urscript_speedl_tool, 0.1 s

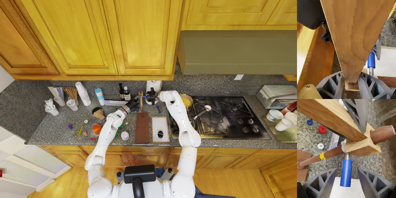R -31 813 775, -60 58 55, -4 -71 70, 31. L -76 778 743, 62 -1 78, 0 100 1, 17. Camera 1111, -1 74 68, 100 1 0

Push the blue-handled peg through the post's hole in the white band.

speedl(in_tool([0.000, 0.000, 0.000, 0.00, 0.00, 0.00]), a=5) # right
rq_move(153) # right
speedl(in_tool([0.000, 0.016, 0.000, 0.00, 0.00, 0.00]), a=5) # left
rq_move(255) # left
